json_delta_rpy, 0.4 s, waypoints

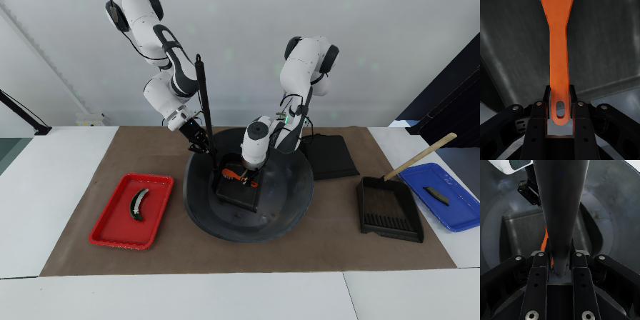R 509 -124 211, 40 65 -65, 86 -52 0, 21. L 575 40 62, 0 1 -100, -82 57 1, 24. Camera 977 -40 803, -58 4 -81, 3 100 3

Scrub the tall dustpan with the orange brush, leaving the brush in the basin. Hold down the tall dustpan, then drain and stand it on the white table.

{"right": {"position": {"x": -0.1, "y": 0.0, "z": -2.9}, "rotation": {"roll": -0.1, "pitch": 0.2, "yaw": 0.1}, "grip": 0.00}, "left": {"position": {"x": 22.8, "y": 38.7, "z": -3.1}, "rotation": {"roll": 0.0, "pitch": -0.1, "yaw": -8.1}, "grip": 0.00}}
